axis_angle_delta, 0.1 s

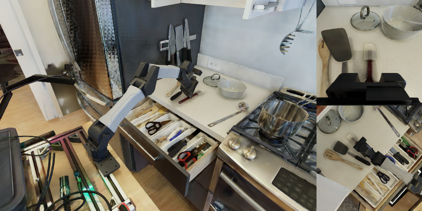R 638 73 13, 68 0 -73, 0 -100 0, 16. Camera -133 -518 601, 54 62 -57, 75 -66 -1

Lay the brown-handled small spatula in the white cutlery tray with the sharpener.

position: -0.3 -0.1 0.5; rotation: 0.02 1.00 -0.01 0.6; gripper: 0.0
